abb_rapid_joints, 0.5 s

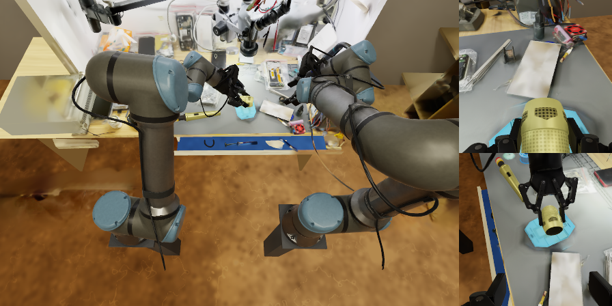R joints -86 -89 -124 -44 125 -66, 469 -260 186, 17 59 -79, 96 -28 0, 87. L joints -99 -124 -105 -40 42 88, 542 -113 54, -11 -75 -65, -99 14 0, 50. Camera -188 -31 949, 46 -1 -89, 1 -100 1
T_ROB_R: MoveAbsJ [-86.0,-89.3,-123.9,-43.7,124.5,-66.0], vmax, fine, tool0;
T_ROB_R: g_MoveTo 87.1;
T_ROB_L: MoveAbsJ [-98.9,-123.7,-104.7,-39.6,42.0,87.6], vmax, fine, tool0;
T_ROB_L: g_MoveTo 50.4;

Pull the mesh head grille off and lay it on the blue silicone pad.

T_ROB_L: MoveAbsJ [-98.9,-125.0,-104.9,-38.0,42.0,87.6], vmax, fine, tool0;
T_ROB_L: g_MoveTo 18.6;
